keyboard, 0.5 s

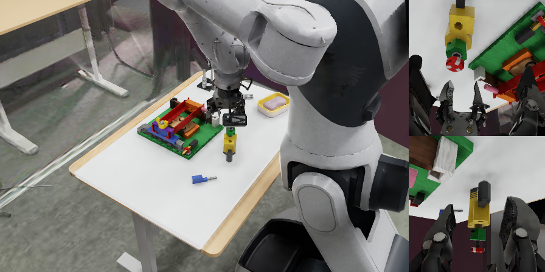R 84 803 1088, -1 90 -44, 100 4 5, 53. L 64 738 964, -2 100 8, -100 -1 -7, 97. Camera 883, 0 64 77, 100 0 0

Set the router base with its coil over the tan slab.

R> a17 r19 w61 i8 q11 j4 z2 L> a50 r31 s38 i9 q7 j1 z13
